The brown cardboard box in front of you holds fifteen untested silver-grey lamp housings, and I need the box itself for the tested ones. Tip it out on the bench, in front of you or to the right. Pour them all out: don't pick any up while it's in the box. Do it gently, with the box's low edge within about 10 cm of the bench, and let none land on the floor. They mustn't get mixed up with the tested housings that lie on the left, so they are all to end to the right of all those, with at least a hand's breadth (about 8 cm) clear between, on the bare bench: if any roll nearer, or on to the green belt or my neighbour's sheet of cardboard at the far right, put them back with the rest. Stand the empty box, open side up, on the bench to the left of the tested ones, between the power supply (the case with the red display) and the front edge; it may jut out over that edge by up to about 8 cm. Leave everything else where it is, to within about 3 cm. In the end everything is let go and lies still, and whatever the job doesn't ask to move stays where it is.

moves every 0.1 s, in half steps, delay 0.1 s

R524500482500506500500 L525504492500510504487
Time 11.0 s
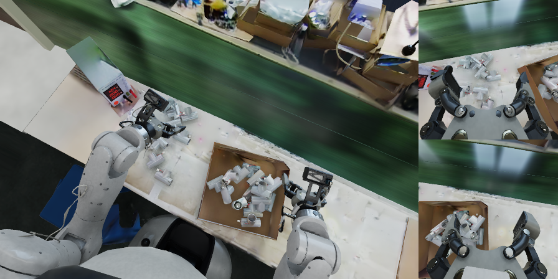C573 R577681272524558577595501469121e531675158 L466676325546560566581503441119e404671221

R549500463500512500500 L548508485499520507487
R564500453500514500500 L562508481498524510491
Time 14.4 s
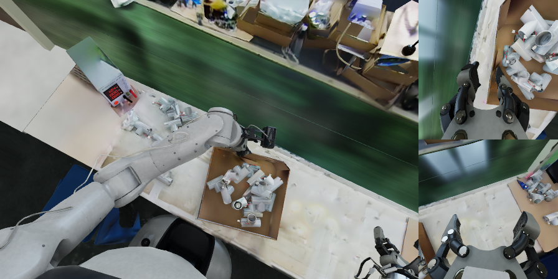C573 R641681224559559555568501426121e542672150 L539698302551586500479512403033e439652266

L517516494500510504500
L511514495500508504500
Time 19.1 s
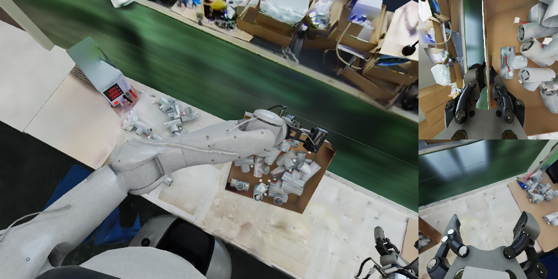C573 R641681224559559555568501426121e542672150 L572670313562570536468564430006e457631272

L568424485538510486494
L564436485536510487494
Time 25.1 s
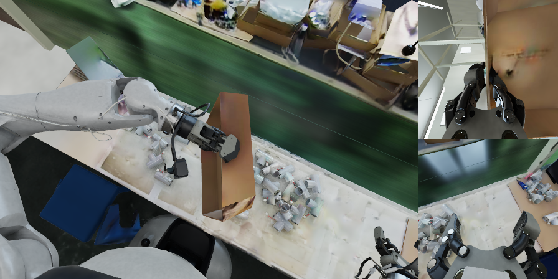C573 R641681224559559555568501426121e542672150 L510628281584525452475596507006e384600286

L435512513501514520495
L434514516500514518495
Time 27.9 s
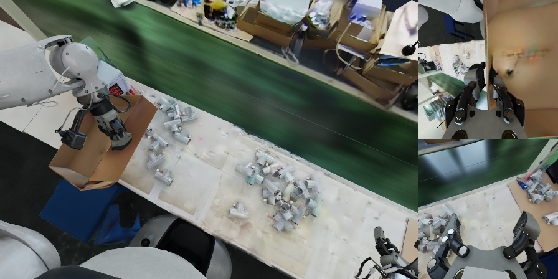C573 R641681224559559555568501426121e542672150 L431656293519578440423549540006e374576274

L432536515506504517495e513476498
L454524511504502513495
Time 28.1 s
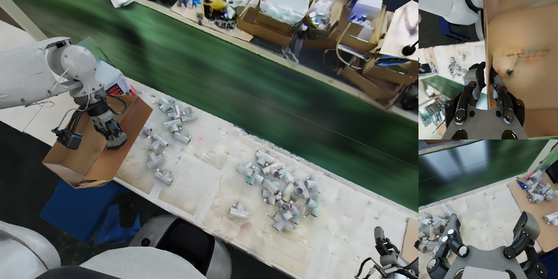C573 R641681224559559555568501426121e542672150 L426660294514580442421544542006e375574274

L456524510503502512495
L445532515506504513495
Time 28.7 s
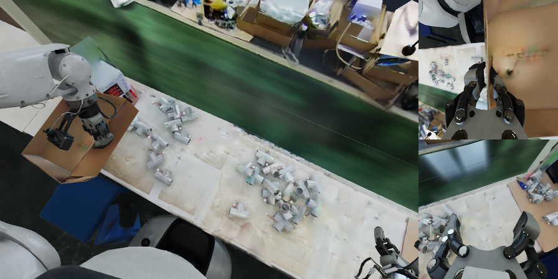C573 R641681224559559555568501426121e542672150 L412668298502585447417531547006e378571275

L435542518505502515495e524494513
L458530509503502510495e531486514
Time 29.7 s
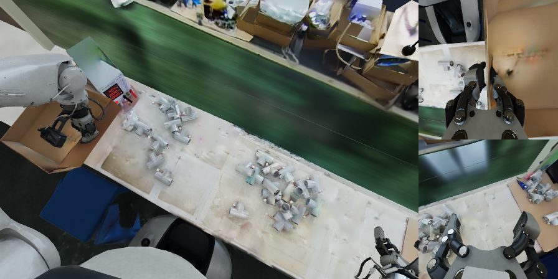C573 R641681224559559555568501426121e542672150 L390685308486588455415512551006e387573282

L461530516502500508495
L454538524504502509495
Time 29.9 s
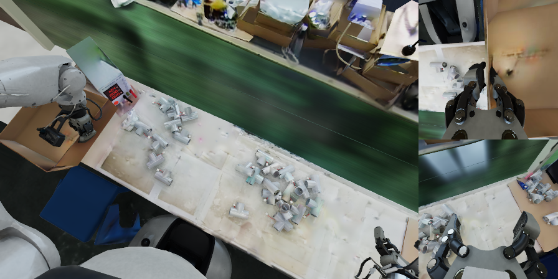C573 R641681224559559555568501426121e542672150 L385689310483588456414509551006e388577284

L444544527505502511495
L450550526505500511495
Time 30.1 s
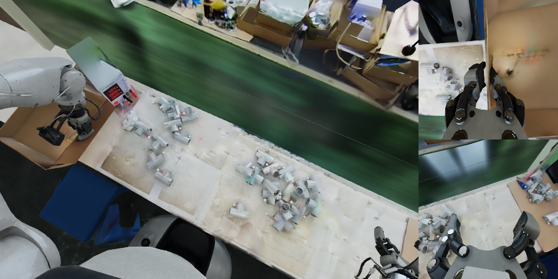C573 R641681224559559555568501426121e542672150 L381692312481589458415506552006e389579285

L454554524504500509495
L460548519502500508495
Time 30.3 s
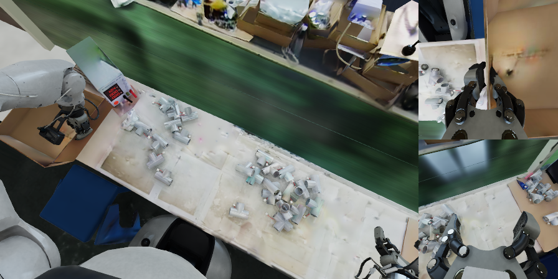C573 R641681224559559555568501426121e542672150 L376699315478589459414502552006e390585287

L469552515
L479556512
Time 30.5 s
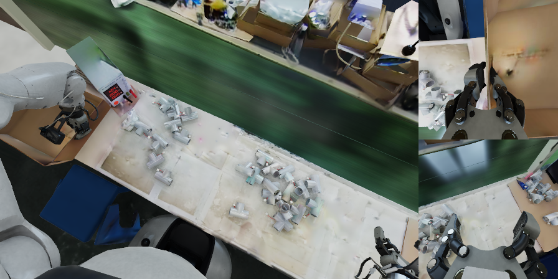C573 R641681224559559555568501426121e542672150 L373704317477588460414501552006e391591289

L482550509
L487540504
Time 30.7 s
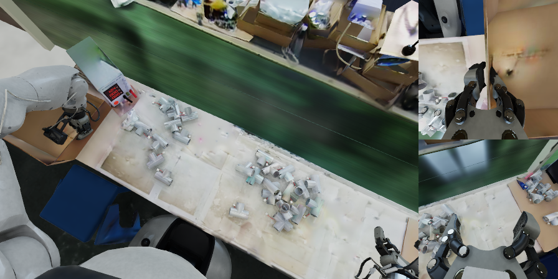C573 R641681224559559555568501426121e542672150 L372708317476588459414501551006e392594289

L493534503
L495530503
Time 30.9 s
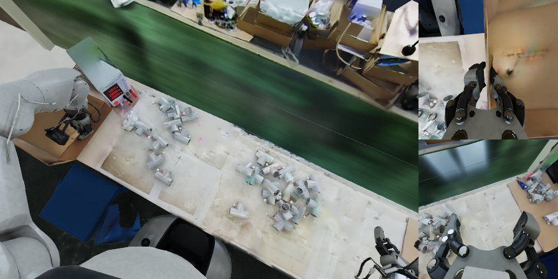C573 R641681224559559555568501426121e542672150 L371711318476588459414501551006e393598290

L495524504
L497514504
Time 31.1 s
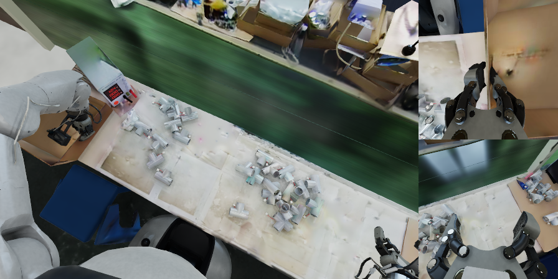C573 R641681224559559555568501426121e542672150 L371713318476588459414501551006e394600290

L498512501
L498514501
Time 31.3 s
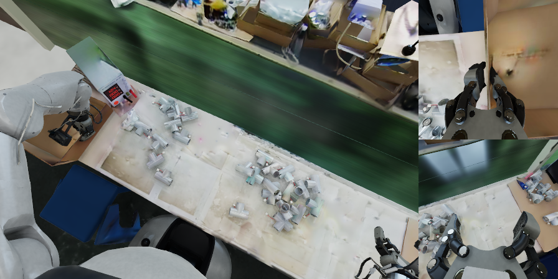C573 R641681224559559555568501426121e542672150 L371715318476588459414500551006e394602290

L500516500
L501514502
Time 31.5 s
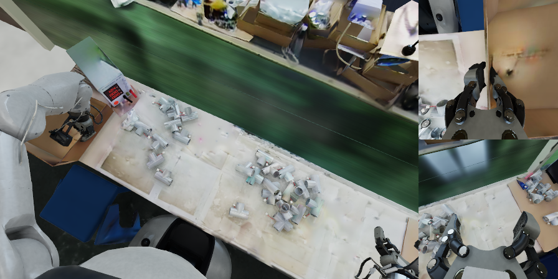C573 R641681224559559555568501426121e542672150 L371716318476588459414500551006e395603290

L499514503
L499508503503500501530
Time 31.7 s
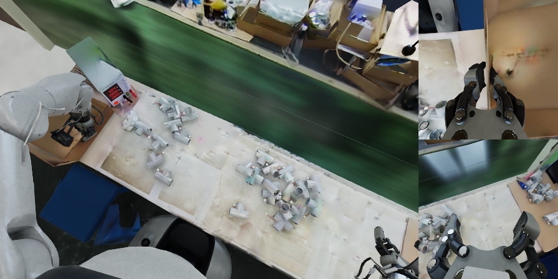C573 R641681224559559555568501426121e542672150 L371718319476588460414500551009e395605290

L498504501501500502530
L499500498500500500523
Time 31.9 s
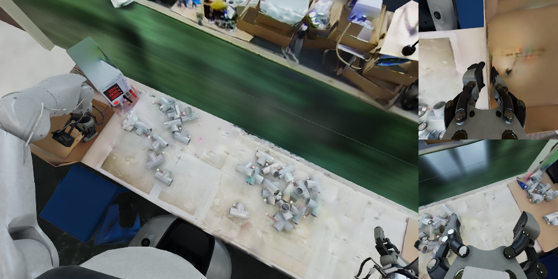C573 R641681224559559555568501426121e542672150 L371718319476589460414500551032e395605290

L499500498500500500506
hold
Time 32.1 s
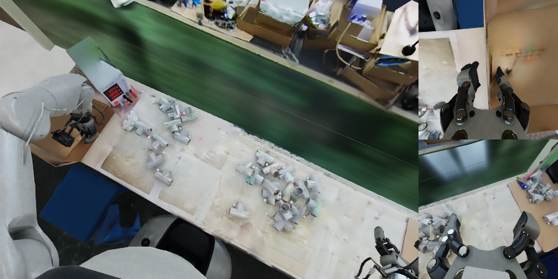C573 R641681224559559555568501426121e542672150 L371718319476589460414500552034e395605290

hold
hold
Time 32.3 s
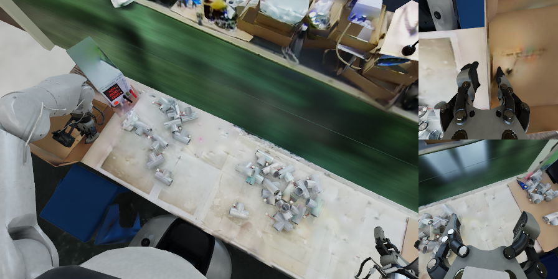C573 R641681224559559555568501426121e542672150 L371717318476588460414500552035e395603290

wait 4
L501452506
L503404510
L509380518
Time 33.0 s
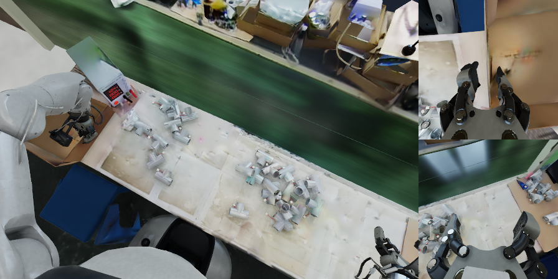C573 R641681224559559555568501426121e542672150 L371706319475588460414499552035e393595289

L512380516
L508428512
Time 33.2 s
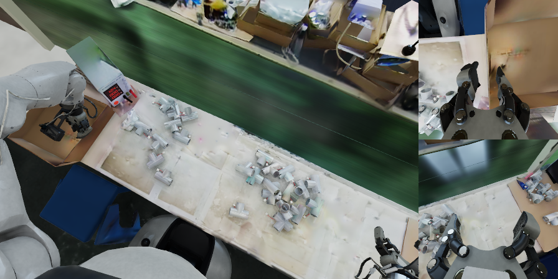C573 R641681224559559555568501426121e542672150 L372696321476588460414500552035e391587288

L503476507
hold
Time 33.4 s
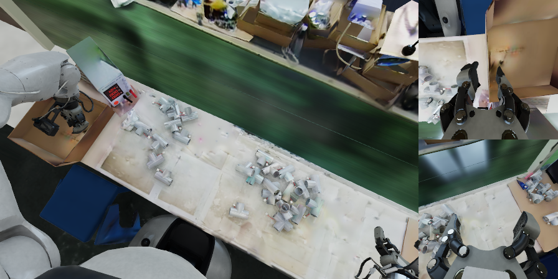C573 R641681224559559555568501426121e542672150 L372694321476589460414500551035e390586287

hold
hold
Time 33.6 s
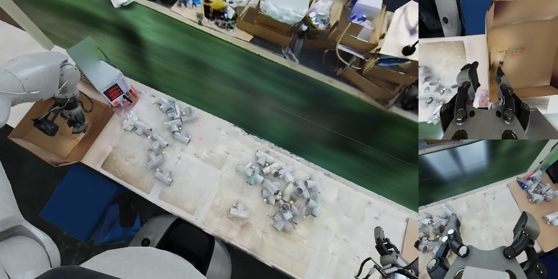C573 R641681224559559555568501426121e542672150 L372694321476589460414500551035e390586287

hold
hold
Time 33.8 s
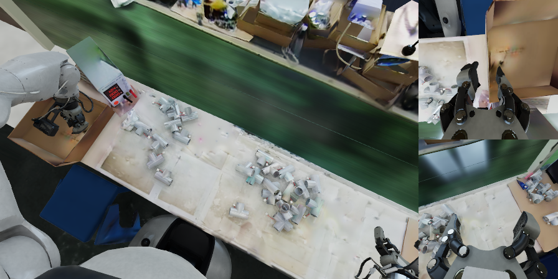C573 R641681224559559555568501426121e542672150 L372694321476589460414500551035e390586287

hold
hold
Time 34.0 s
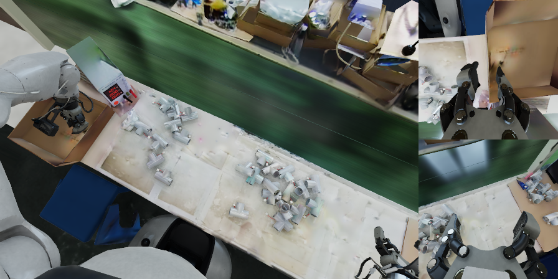C573 R641681224559559555568501426121e542672150 L372694321476589460414500551035e390586287

hold
hold
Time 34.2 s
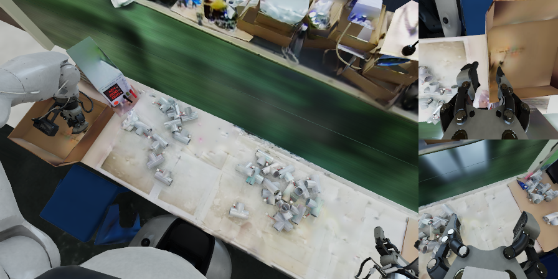C573 R641681224559559555568501426121e542672150 L372694321476589460414500551035e390586287

hold
hold
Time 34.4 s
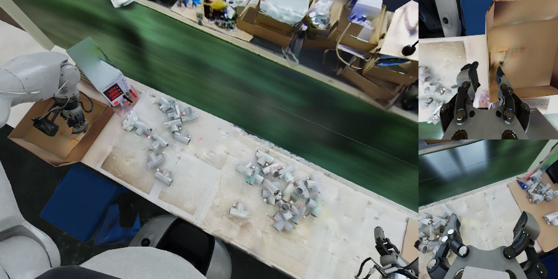C573 R641681224559559555568501426121e542672150 L372694321476589460414500551035e390586287

hold
hold
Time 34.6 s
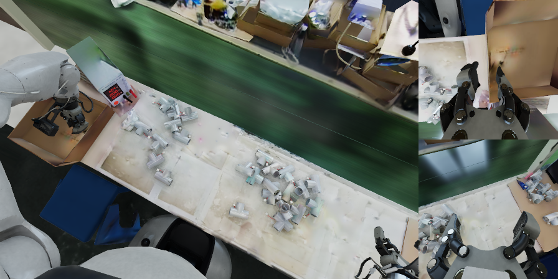C573 R641681224559559555568501426121e542672150 L372694321476589460414500551035e390586287

done
